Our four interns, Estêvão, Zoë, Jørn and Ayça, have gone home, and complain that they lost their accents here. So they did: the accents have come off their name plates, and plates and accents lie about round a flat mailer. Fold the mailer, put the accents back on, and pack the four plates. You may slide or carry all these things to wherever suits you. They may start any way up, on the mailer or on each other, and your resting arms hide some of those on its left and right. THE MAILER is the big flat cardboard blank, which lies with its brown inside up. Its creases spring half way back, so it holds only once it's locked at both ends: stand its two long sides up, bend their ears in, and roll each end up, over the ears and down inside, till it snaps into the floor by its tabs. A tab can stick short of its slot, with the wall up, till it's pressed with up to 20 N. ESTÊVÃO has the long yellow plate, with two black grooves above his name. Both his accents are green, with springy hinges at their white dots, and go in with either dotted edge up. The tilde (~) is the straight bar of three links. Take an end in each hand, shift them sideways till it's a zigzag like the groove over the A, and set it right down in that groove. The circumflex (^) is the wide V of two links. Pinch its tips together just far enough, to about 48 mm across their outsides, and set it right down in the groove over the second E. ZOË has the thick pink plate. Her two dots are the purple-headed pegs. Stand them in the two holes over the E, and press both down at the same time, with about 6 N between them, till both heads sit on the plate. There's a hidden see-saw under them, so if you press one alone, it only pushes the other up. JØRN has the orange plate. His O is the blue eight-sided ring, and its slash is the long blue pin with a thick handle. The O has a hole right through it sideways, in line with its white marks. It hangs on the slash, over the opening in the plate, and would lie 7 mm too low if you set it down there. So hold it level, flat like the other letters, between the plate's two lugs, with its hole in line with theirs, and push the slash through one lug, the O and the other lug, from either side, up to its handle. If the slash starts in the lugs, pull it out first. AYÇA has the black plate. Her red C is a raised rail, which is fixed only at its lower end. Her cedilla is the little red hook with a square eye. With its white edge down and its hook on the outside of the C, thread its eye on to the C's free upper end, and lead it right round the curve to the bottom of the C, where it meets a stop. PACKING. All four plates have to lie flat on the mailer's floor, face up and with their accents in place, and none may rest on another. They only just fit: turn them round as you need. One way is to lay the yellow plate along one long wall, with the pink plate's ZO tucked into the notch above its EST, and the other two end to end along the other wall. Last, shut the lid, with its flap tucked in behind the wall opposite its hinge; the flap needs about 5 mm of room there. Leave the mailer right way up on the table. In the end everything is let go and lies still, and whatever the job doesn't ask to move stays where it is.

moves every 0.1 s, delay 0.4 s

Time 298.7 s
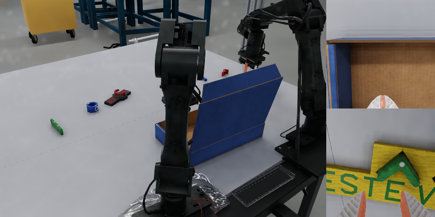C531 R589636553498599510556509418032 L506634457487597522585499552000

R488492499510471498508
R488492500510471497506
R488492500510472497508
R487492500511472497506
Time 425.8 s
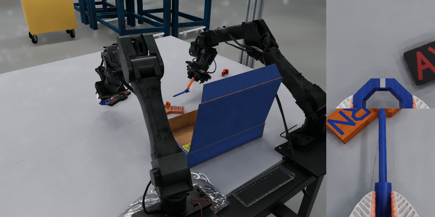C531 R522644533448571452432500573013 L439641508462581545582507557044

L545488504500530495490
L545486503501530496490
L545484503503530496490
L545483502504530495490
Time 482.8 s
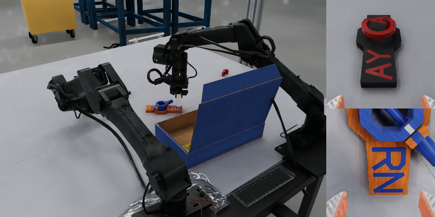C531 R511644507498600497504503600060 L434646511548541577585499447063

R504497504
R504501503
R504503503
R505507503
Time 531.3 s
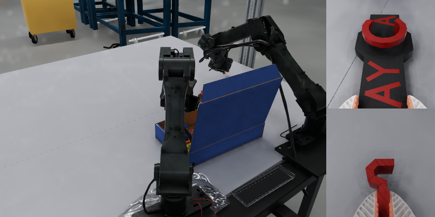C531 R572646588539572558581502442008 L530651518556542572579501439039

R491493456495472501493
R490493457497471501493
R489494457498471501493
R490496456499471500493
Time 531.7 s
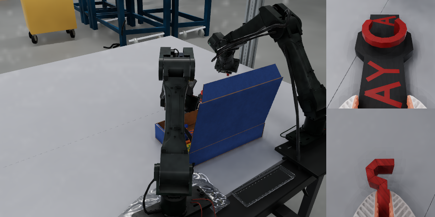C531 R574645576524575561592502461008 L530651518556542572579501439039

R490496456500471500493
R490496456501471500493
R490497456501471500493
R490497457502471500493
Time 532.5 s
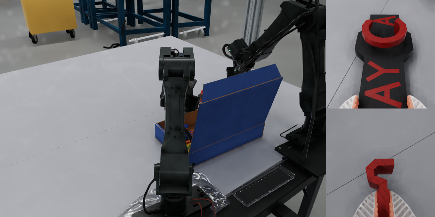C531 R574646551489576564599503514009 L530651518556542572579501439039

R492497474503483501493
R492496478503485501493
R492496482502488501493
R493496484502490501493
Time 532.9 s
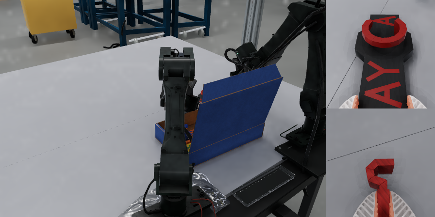C531 R574646544479574564595501530009 L530651518556542572579501439039

R493496484502490502493
R493496483503490502493
R493497483502490502493
R494497484502491501493
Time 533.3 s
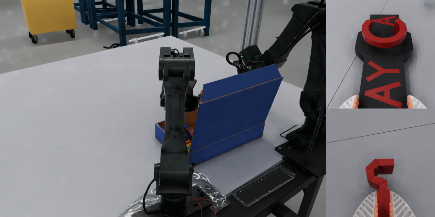C531 R574647539472572563591500540009 L530651518556542572579501439039

R493496487501493501493
R493495490501495502492
R494495491501496502493
R494495492501496502493
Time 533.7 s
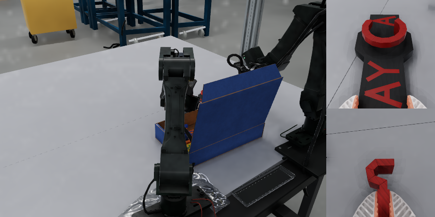C531 R574647537468571563589499546009 L530651518556542572579501439039

R494495492501496502493
R494495492501496502493
R494495492500496502493
R495496492500496502493
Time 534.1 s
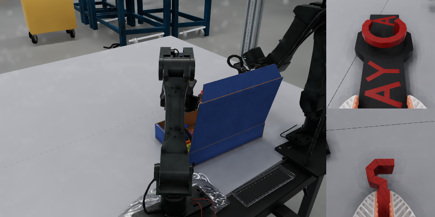C531 R573647536467571562588499548009 L530651518556542572579501439039

R495495492500497502493
R495495492500497502493
R495495492500497502492
R495496492500497502493
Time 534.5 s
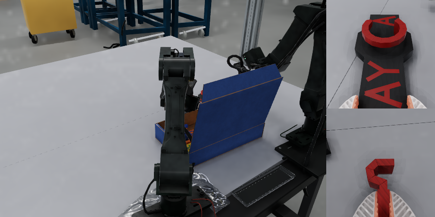C531 R573647536467571562587498548009 L530651518556542572579501439039

R495496492500497502493
R495500492500497502492
R495504492500497502493
R496508491500497502492
R497513489498497501492
R498514488497497500492
R497512489498497500492
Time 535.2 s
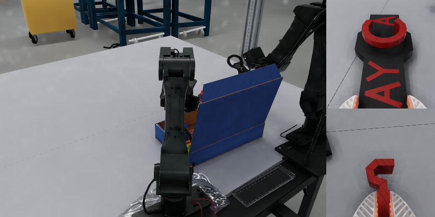C531 R573646537466569564587499549009 L530651518556542572579501439039

R497512490498497501492
R497512489498497500492
R497509489497497500493
R497506490498497500492
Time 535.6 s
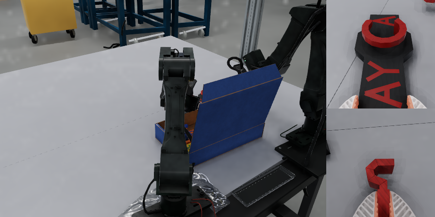C531 R573649536465569564587499549009 L530651518556542572579501439039

R496503490498497501492
R496503490498497501492
R496503490498497501492
R496503490498497501492
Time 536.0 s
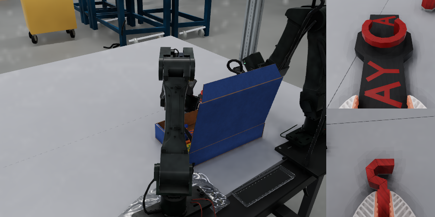C531 R573651536466569564587499549009 L530651518556542572579501439039

R496503490498497501492
R496503490498497501492
R496503490498497501492
R497502492
R498501493
R498501494
R498501494
R498501494
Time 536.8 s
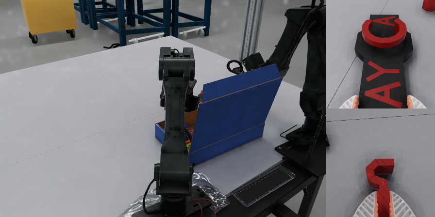C531 R572652535465569563587499550009 L530651518556542572579501439039

R498501494
R498501494
R499501495
R500501497
R500501498
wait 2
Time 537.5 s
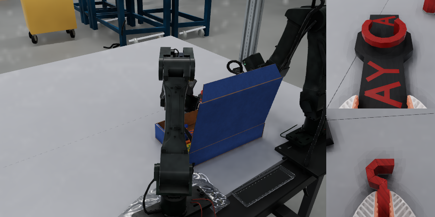C531 R572652535464569562586500551009 L530651518556542572579501439039

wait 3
R501501499500500500514
R501501499500500499514
R501501500500500499511
R500497505
R500497505
R500497505
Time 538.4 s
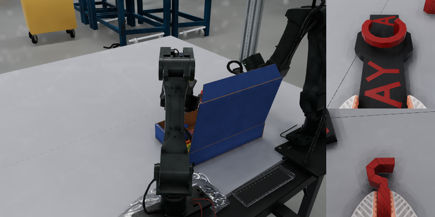C531 R572653533463570561586500552016 L530651518556542572579501439039

R500497505
R500497505
R500490505503501501500
R500483505503501501500
R501475502504501501500
R502468502505501502500
R502466502504502502500
R503469501502503502500
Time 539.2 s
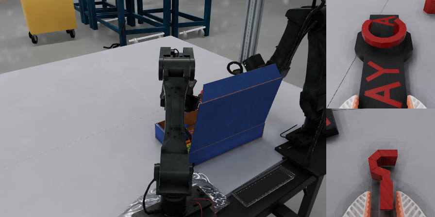C531 R572653532463571560585501552021 L530651518556542572579501439039

R500473505498508504506
R496474510495513507506
R493475514493518508508
R494477515491521509506
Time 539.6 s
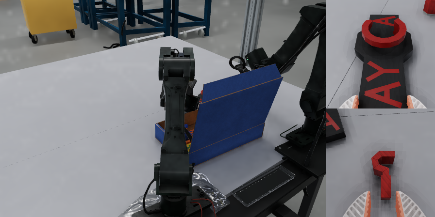C531 R574646530464572559585501552021 L530651518556542572579501439039

R495479516492524509508
R496482516492525508505
R496487514491526507508
R497491514490526506506
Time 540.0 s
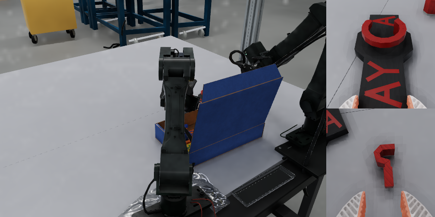C531 R574643528468579553589507544031 L530651518556542572579501439039

R497492514491527505508
R497493515491527504506
R497494515492528503508
R497495515493528503506
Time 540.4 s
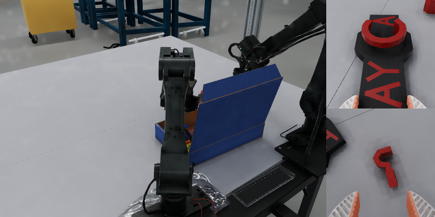C531 R572640528474585547596516523041 L530651518556542572579501439039

R497495514494529502508
R497495514495529502506
R496496515496529501508
R497496515497529500506
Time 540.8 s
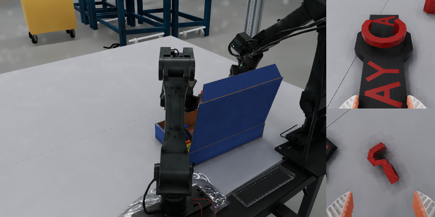C531 R572640529484591538598518498051 L530651518556542572579501439039

R497497514497529499506
R498497514498530498500
R498497515499530498500
R498498515500530497500
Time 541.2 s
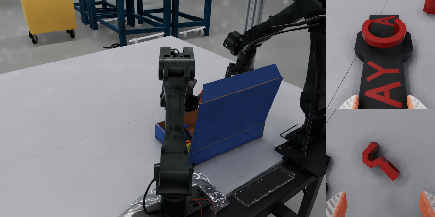C531 R571640529495595529594515469063 L530651518556542572579501439039

R498498515500530496500
R497499514501529496500
R497499514502529495500
R498499513503529494500
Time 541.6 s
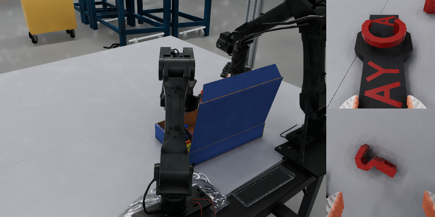C531 R570640529504597522585508448066 L530651518556542572579501439039

R498499514504526494500
R499500514505522495500
R500500513506515496500
R501499512506510497500
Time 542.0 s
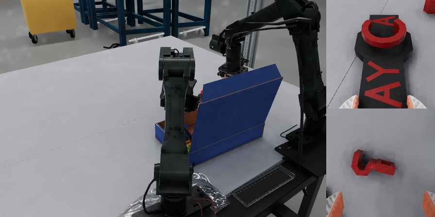C531 R569640530516598513567500426066 L530651518556542572579501439039

R501499510505506498500
R501499510504504498500
R501499510504503498500
R501499510504503498500
